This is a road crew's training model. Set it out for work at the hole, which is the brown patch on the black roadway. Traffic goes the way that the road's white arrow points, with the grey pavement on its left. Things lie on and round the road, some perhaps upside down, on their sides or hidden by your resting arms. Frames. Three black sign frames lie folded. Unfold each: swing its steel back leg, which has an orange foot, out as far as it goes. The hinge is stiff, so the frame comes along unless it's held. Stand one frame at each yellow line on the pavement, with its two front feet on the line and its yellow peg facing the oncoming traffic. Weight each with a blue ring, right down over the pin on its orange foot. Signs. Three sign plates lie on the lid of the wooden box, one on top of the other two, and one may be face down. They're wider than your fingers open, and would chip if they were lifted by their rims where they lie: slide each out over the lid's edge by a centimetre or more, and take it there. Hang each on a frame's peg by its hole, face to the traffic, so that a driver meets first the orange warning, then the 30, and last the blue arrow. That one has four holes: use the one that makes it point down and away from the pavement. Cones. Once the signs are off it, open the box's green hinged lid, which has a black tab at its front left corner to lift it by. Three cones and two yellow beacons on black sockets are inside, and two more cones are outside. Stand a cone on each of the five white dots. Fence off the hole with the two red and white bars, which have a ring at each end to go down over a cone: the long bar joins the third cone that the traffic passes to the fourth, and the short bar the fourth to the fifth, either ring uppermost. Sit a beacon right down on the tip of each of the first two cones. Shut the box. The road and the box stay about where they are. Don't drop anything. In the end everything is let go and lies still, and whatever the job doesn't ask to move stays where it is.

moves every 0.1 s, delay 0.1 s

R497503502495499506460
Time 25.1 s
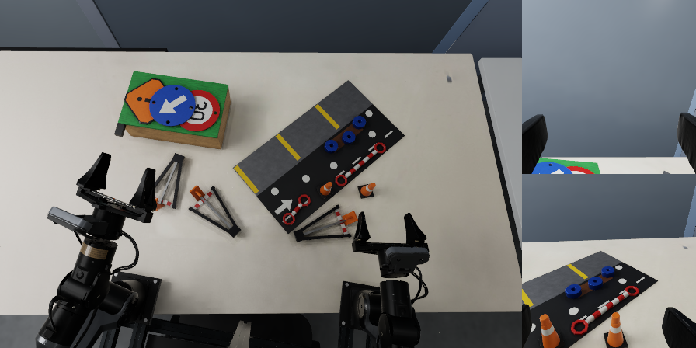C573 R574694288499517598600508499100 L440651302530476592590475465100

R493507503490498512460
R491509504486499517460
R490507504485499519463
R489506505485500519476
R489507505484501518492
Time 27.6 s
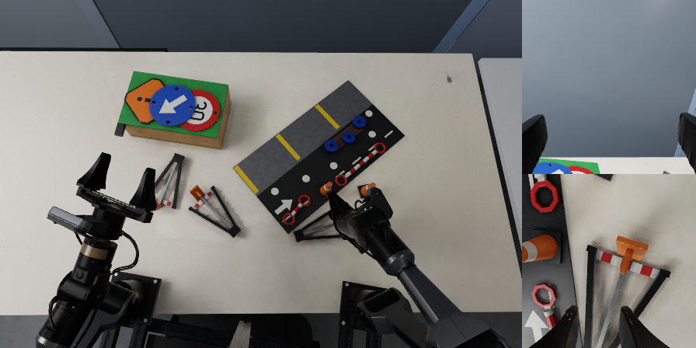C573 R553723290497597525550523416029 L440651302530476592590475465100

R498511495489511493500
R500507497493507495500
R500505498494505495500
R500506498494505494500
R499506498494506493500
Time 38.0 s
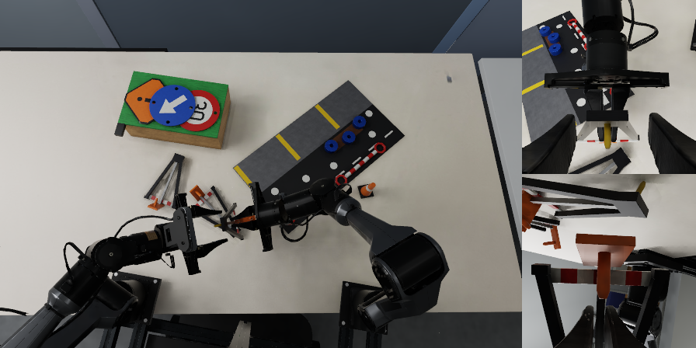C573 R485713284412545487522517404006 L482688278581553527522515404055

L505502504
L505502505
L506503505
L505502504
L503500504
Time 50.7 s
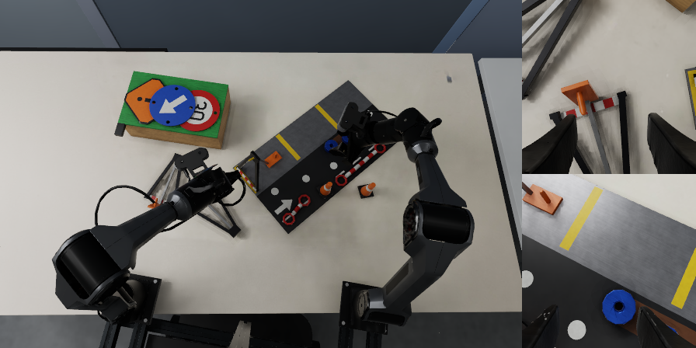C573 R554723343447584513539510591058 L467721309483594528587501550054

R508511505504487498500 L485513494502486503500
R505508503503490499500 L488511494502489503500
R504507502502492500500 L490509495502491503500
R503505502502493500500 L491508496501492503500
R503505502502493500500 L490508496501492503500
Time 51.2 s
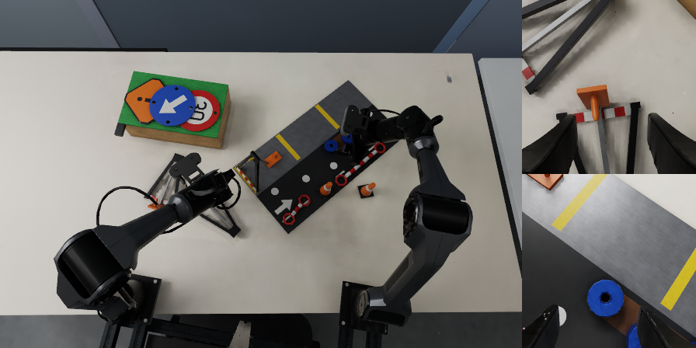C573 R557727345448585511526503596058 L464723308477593529578500563054

R503505502501493500500 L489507496501492503500
R503505502501493500500 L487507495501492503500
R503505502501493500500 L487507495501492503500
R501503501500495500500 L489506495500494503500
R499502500499497501500 L491505496499497503500
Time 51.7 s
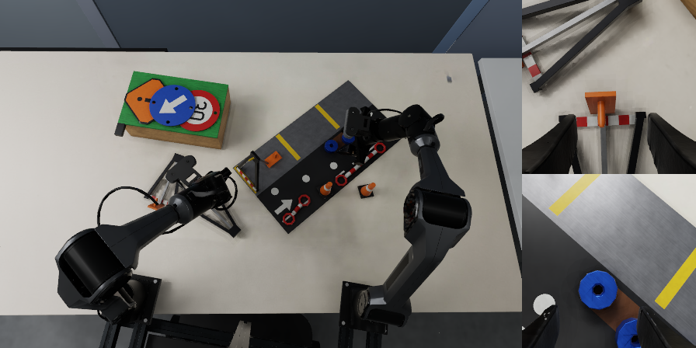C573 R560729346449585510518499598058 L461725308474592530571497571054

R498500499 L493504496499499503500
R497499498 L493504496498499503500
R497499498 L493505496498499503500
R497499499 L493505495498499503500
R498499499 L494504496498499503500
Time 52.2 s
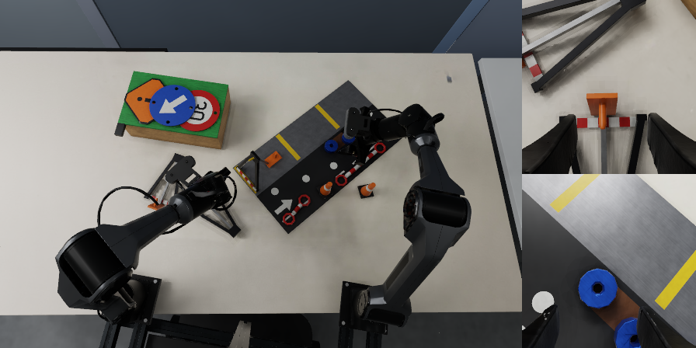C573 R560730346449585509516499599058 L461725308473592530570498571054

L495502497
L497501499
hold
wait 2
R494507502 L498508502
R489513503 L495515505
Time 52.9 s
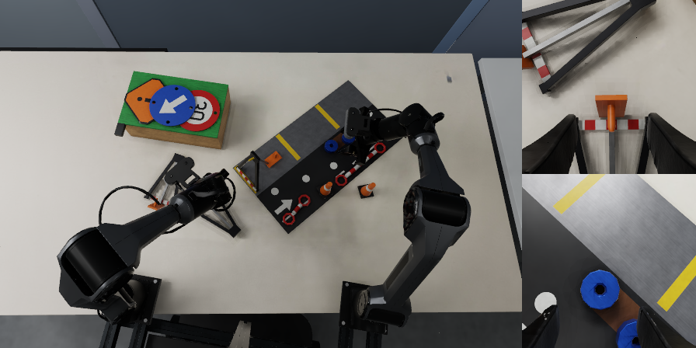C573 R560730346448585508515500599058 L459726307470591528569501572054

R487517503 L496518507
R489514502 L499513507
R490513501 L500510507502500497500
R491512500 L500509507502500497500
R491512500 L500510506502500497500
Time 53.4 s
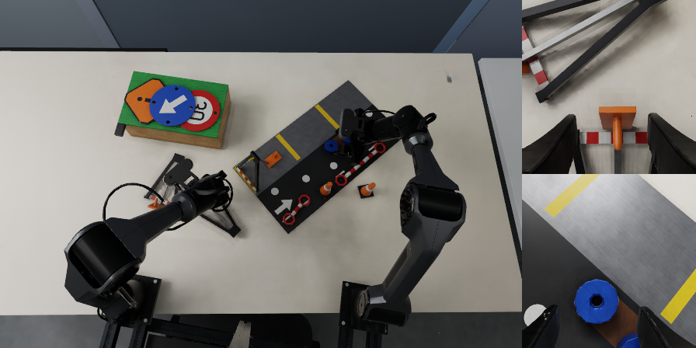C573 R557734347448585508517501599058 L457731308469591527569502572054

R491512499 L500509506
R491512500 L500509506
R491512500 L500508506
R492512499 L501508506
R494509499 L502506505
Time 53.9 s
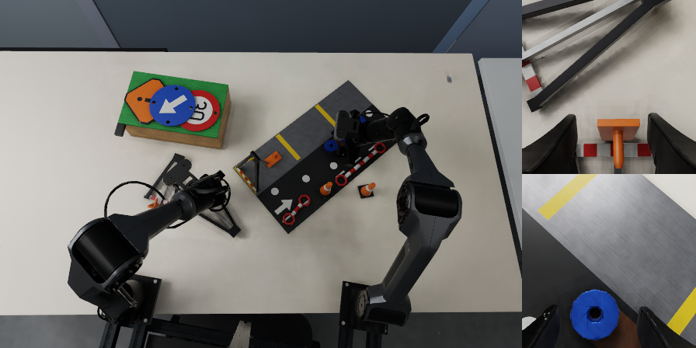C573 R555737348448585508517500599058 L456735309469591528569501572054

R495506498 L502503504
R496504498 L502501503
R496504498 L502501503
R496503498 L502501503
R497503499 L503501503
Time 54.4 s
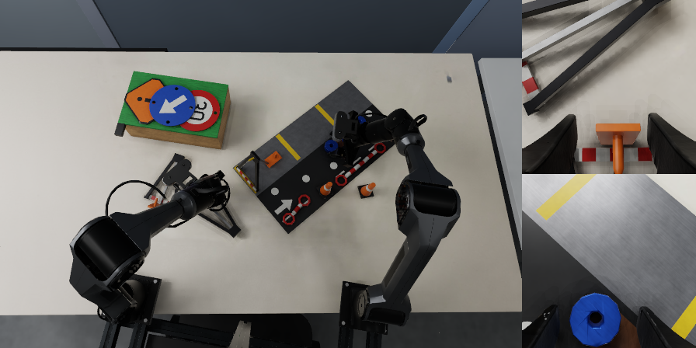C573 R554739348448585508517501599058 L456736310470591528569501572054

R497502499 L502500502
hold
hold
hold
hold
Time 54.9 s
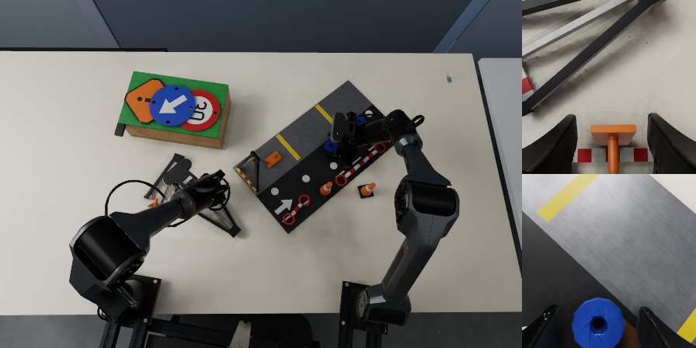C573 R553739347448585508516500599058 L456736310471591529569499572054

hold
R500500500500500500460
R500500500500500500460
R500500500500500500460
R500500500500500500462
R501500500500501500462
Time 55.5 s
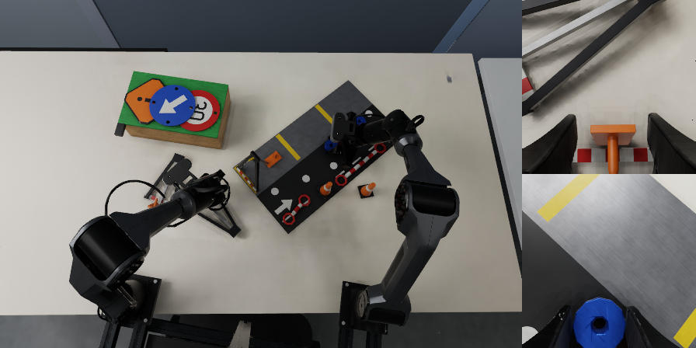C573 R553739347448585508516500599039 L456736310471591529569499572054

R500500500500500500462
R496485500500499500490
R492470499501498500490
R479467498501493500490
R468467499502490501490
R467475499502489501490
R464481496501489500490
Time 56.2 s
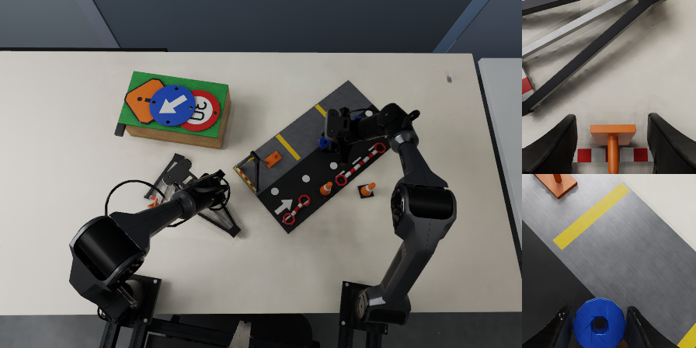C573 R546733347447585505509499600039 L456736310471591529569499572054

R462484495502488500490
R459486494502487500490
R472489496501491500490
R472490494501490500490
R469491491501489500490
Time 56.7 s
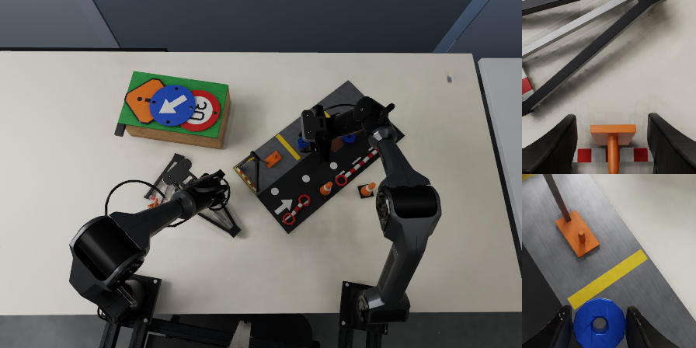C573 R531728344446584498493497600039 L456736310471591529569499572054

R466491491501488500490
R473491492501491500490
R477493493501492500490
R480495493500493500490
R481496494500493500490
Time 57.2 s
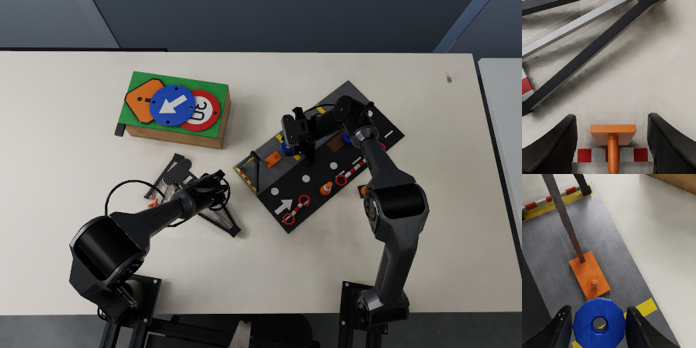C573 R519727340447584492480497598039 L456736310471591529569499572054

R483496494500493500490
R487496495500495500490
R492498498500496499490
R495501500499497499490
R497503500
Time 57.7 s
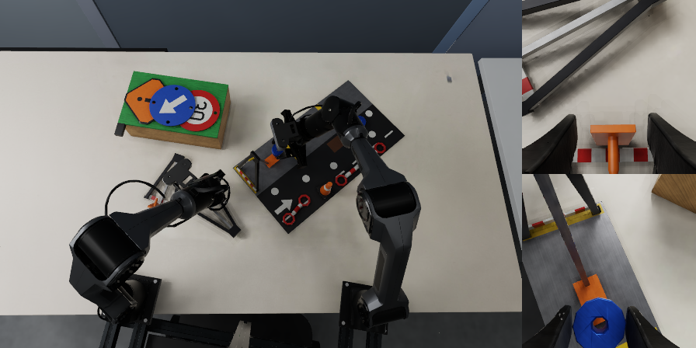C573 R513728338448584488474497596039 L456736310471591529569499572054

R498504499499498498490
R498504499499498498490
R498502500
R499499501
R499496502
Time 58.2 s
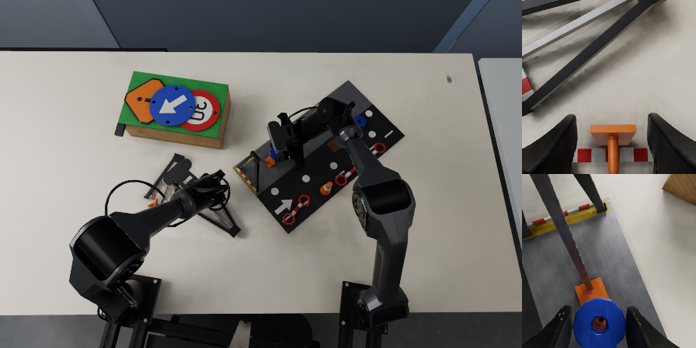C573 R512731337449585485471500596039 L456736310471591529569499572054

R500495503
R500495503
R500495502
R500496501
R500498500
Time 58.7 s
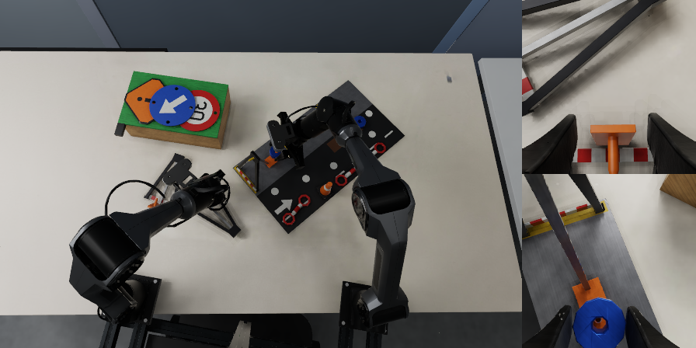C573 R512731338450585485471499596039 L456736310471591529569499572054

hold
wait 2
R500505500
R500510501499501500490
R500514501
R500513501
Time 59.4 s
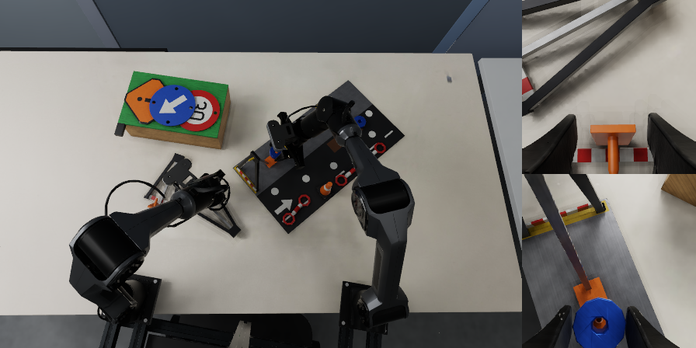C573 R512731338450585484471500596039 L456736310471591529569499572054

R500511502
R500511502
R499512500
R500513500
R499513500
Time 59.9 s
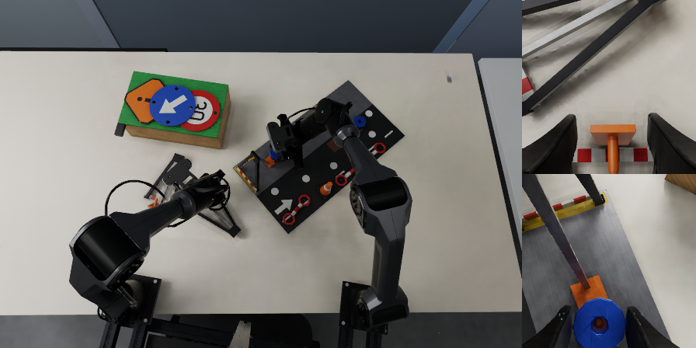C573 R512735338450585484472501596039 L456736310471591529569499572054

R499510500
R499507500
R499505500
R500504500
R500503500
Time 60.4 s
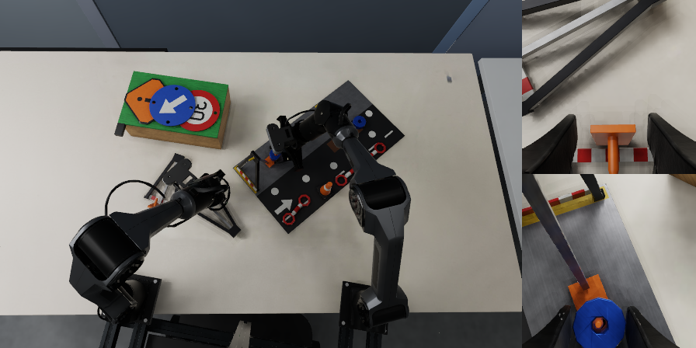C573 R512737338450585485472501596039 L456736310471591529569499572054

R500502500
hold
hold
hold
R501500500500500501514 L500500500500500500460
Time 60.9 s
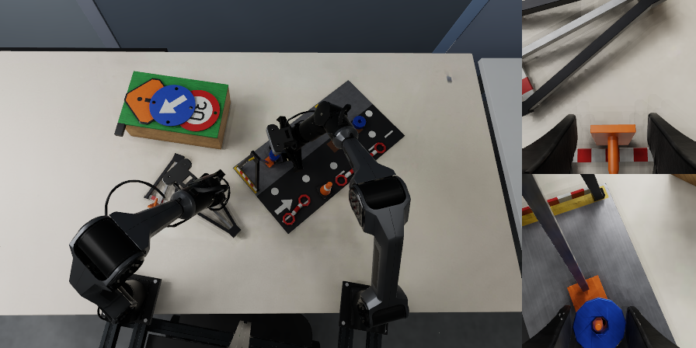C573 R512738338450585485472500596039 L456736310471591529569499572054

R501500500500500501508 L500500500500500500460
R500500500500500500505 L500500500500500500461
L500500500500500500474
L500500500500500500474
L500500500500500500474
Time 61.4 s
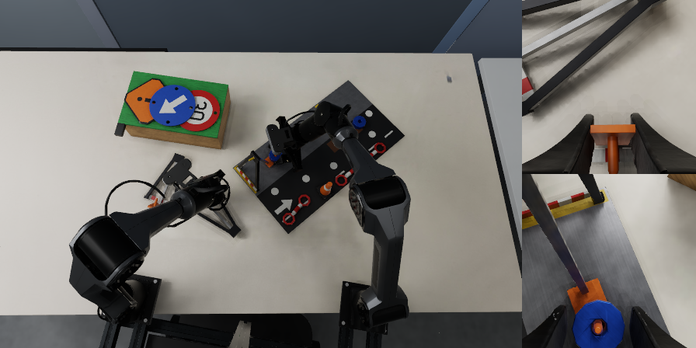C573 R511738338449584485472500596046 L456736310471591529569499572028

hold
R507488502 L495488499497500500490
R513475504501500499500 L489475499495500499490
R510462504504500499500 L483471497492501497490
R504452504506500499500 L481474497490502494490
R498454503507500500500 L482480497489503493490
R492455500508500500500 L489483497490503491490
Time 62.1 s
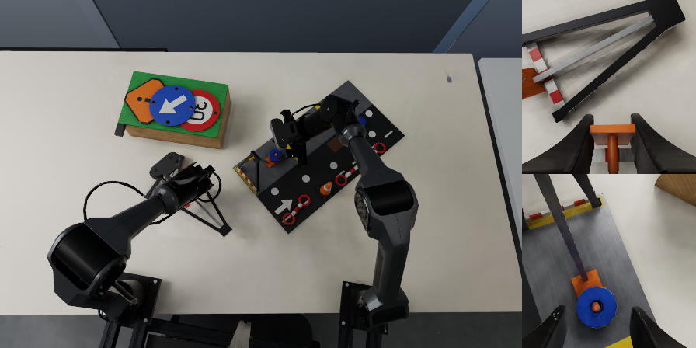C573 R514727339450586489472496596046 L450729309475594521570503571028

R488456496509499499500 L495483497492503489490
R484455494509499499500 L498483497493503487490
R488467495507499499500 L501487499495503490490
R487467493508499500500 L505487500496503490490
R485465491509499500500 L508487500496503488490
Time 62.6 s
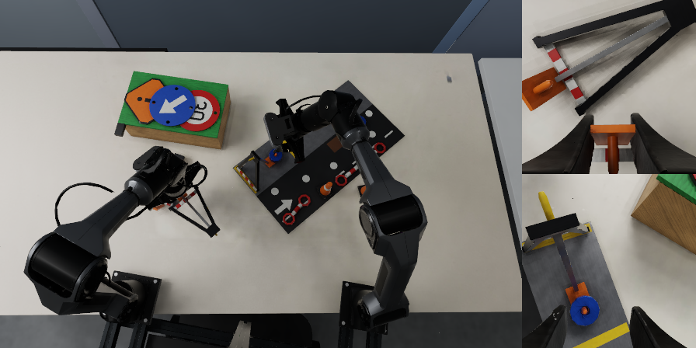C573 R510711338451587498471485595046 L446724308488599510573502569028

R482460488510499500500 L510485501496503486490
R486471490508499500500 L508487501497503489490
R485474487508498500500 L510488502498504489490
R482475483510497500500 L512487502498505487490
R478472480511496500500 L514486502498505485490
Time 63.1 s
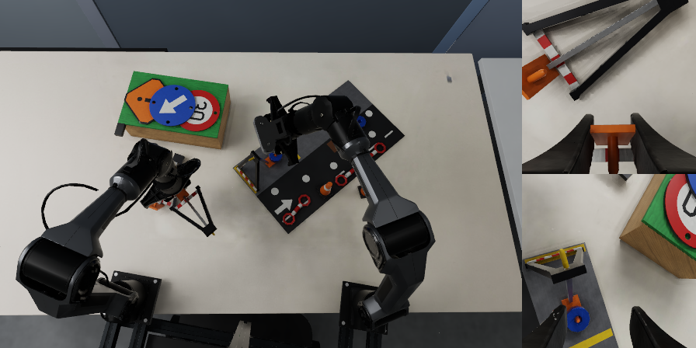C573 R504699334451587506468476592046 L448721307501600505574496567028

R483478485509497501500 L512488502499504489490
R482484482509496501500 L512490503500505489490
R478489477510494501500 L512491503500505487490
R474490472512492500500 L514490504500507485490
R471494468513490500500 L514492504501507484490
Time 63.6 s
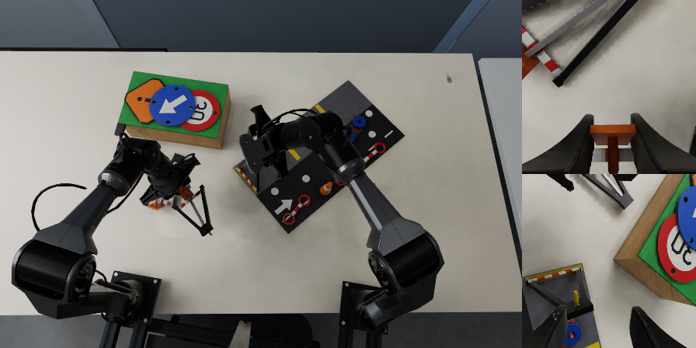C573 R495692324449585514461463584046 L452718307519598502577484562028

R472500468512488500500 L513495504501507485490
R474505468512488500500 L512497503502508485490
R482504479509491500500 L509499501501506489490
R483504478509491501500 L507504501501505490490
R482506474510490501500 L505507502501505489490
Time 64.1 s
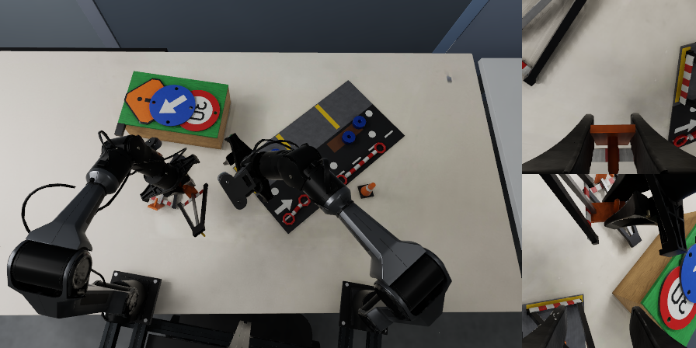C573 R485693310447583517448453571046 L455716308537593501579468553028

R479508469511489501500 L505510502502506488490
R483505476509491501500 L505508503502504490490
R485502477508492502500 L504505503501502494490
R486499477508492503500 L503502503500500497490
R486498477509493503500 L503502502
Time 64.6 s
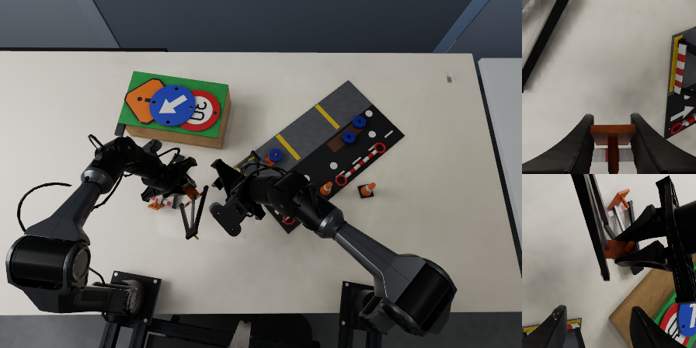C573 R479697299444581518440446559046 L456719308547588501578459547028

R487498479508493503500 L503502502
R491497487506495502500 L503502502
R493496490505497503500 L502501502
R494494491504497503500 L502500502
R494494491504497503500 L501499502
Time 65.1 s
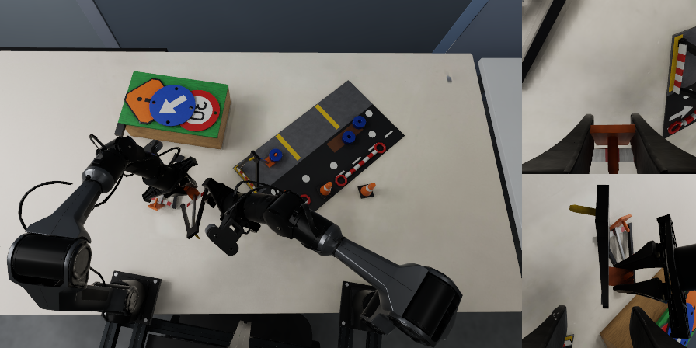C573 R475697291441578520437440550046 L456719308548588500577458548028

R494494492504498503500
R494494492503498503500
R494494493503498503500
R495494493503498503500
R496494495503499502500
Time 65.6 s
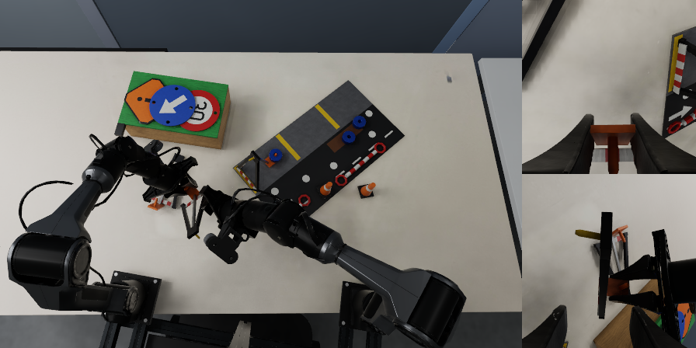C573 R473696288438576520437437546046 L456720308548588500577458548028

R497495498
R498496500
R498496501
R498496500
R498496500
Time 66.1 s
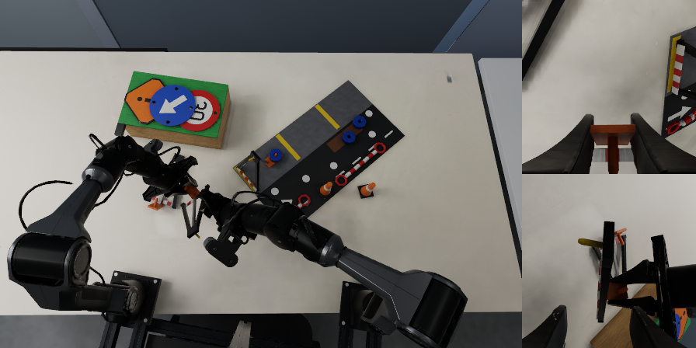C573 R473696287438576520437436544046 L457719309548588500577458548028

R498497500
R499498500
hold
hold
hold
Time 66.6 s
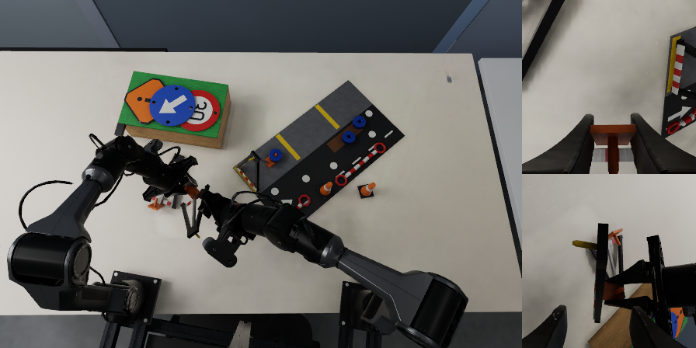C573 R472695287437575521438435544046 L457719309548588500577458548028

hold
R495506502500500500488
R490512504499500501488
R491512504499500500494
R490514503
R490514503
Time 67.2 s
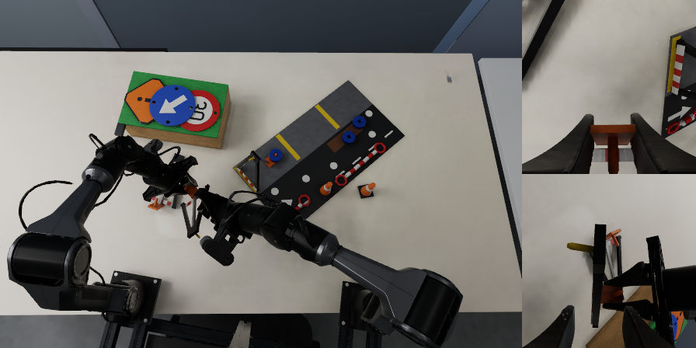C573 R470697288437574521438435544034 L457719309548588500577458548028

R489512503
R491508503
R492505503500500501500
R491504503
R490505503
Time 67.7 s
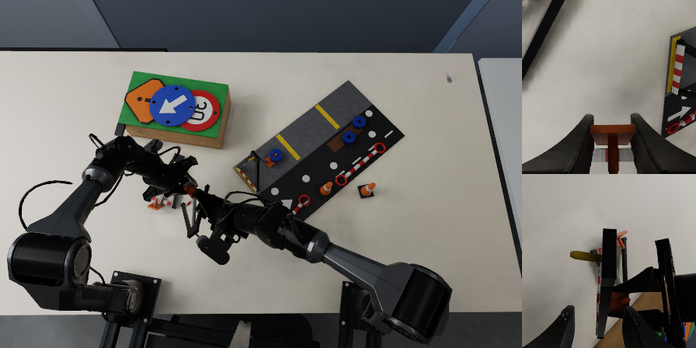C573 R468701288437575521438436545034 L457719309548588500577458548028

R490507503
R490506503
R492503503
R494501503
R495499502
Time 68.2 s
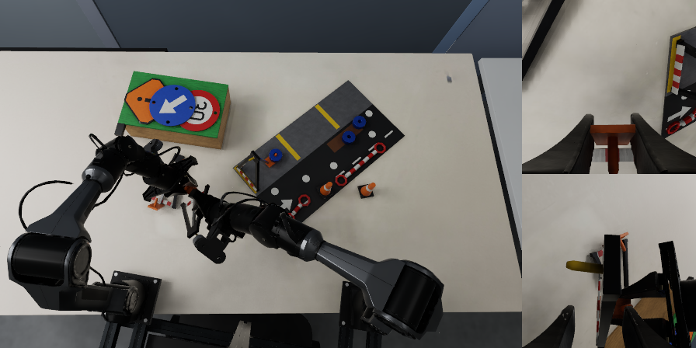C573 R466704289437575521438436545034 L457719309548588500577458548028

R496499502
R496499502
R496499502
R497499502
R498499501
